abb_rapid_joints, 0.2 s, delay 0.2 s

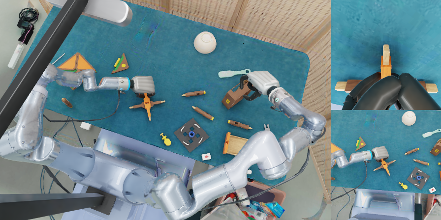R joints 54 -49 -11 -45 -132 67 87, 449 -347 291, -34 53 -78, 85 53 -1, 25, tips -21 91 116, -41 111 144, -39 76 93, -50 75 74, -64 75 60. L joints -61 -97 -7 -60 106 26 -5, 395 45 17, -31 -15 -94, 51 -86 -3, 11, tips 9 97 114, 33 105 145, 30 72 85, 43 79 70, 57 75 56. Camera 7 -193 1224, 28 10 -95, 34 -94 0
T_ROB_R: MoveAbsJ [53.9,-49.4,-11.1,-45.2,-132.4,66.8,87.4], vmax, fine, tool0;
T_ROB_R: g_MoveTo 24.9;
T_ROB_R: Set_thumb [-20.6,90.6,116.2];
T_ROB_R: Set_index [-40.9,110.7,144.4];
T_ROB_R: Set_middle [-39.0,75.8,92.5];
T_ROB_R: Set_ring [-50.4,75.3,73.7];
T_ROB_R: Set_little [-64.1,74.9,59.6];
T_ROB_L: MoveAbsJ [-61.3,-97.2,-7.5,-60.2,106.3,26.1,-5.1], vmax, fine, tool0;
T_ROB_L: g_MoveTo 11.0;
T_ROB_L: Set_thumb [8.8,97.1,113.8];
T_ROB_L: Set_index [33.1,105.0,144.7];
T_ROB_L: Set_middle [29.7,71.6,85.2];
T_ROB_L: Set_ring [42.5,78.5,69.8];
T_ROB_L: Set_little [56.5,74.9,56.3];

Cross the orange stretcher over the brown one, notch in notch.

T_ROB_R: g_MoveTo 29.1;
T_ROB_R: Set_thumb [-20.4,90.8,115.8];
T_ROB_R: Set_index [-40.8,110.1,144.2];
T_ROB_L: MoveAbsJ [-61.3,-97.1,-7.5,-60.4,106.3,25.8,-4.9], vmax, fine, tool0;
T_ROB_L: g_MoveTo 0.0;
T_ROB_L: Set_thumb [8.9,97.0,114.0];
T_ROB_L: Set_index [33.1,104.8,144.6];
